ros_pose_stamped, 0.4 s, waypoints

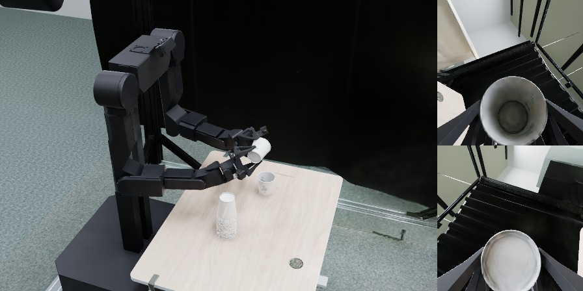R 447 -19 250, 75 57 34, 41 0 -91, 60. L 446 38 249, 74 -58 34, -42 -1 91, 72. Camera 820 -1466 1309, -28 78 -56, 94 34 0
right_pose: {position: {x: 0.4472, y: -0.0191, z: 0.2501}, orientation: {x: -0.544, y: 0.190, z: -0.451, w: 0.681}}
right_gripper: {position: 0.0595}
left_pose: {position: {x: 0.4464, y: 0.0385, z: 0.2491}, orientation: {x: 0.547, y: 0.179, z: 0.454, w: 0.681}}
left_gripper: {position: 0.0724}

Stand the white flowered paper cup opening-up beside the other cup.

right_pose: {position: {x: 0.4471, y: -0.0186, z: 0.2503}, orientation: {x: -0.545, y: 0.190, z: -0.451, w: 0.681}}
right_gripper: {position: 0.0860}
left_pose: {position: {x: 0.4464, y: 0.0386, z: 0.2490}, orientation: {x: 0.546, y: 0.179, z: 0.453, w: 0.682}}
left_gripper: {position: 0.0715}
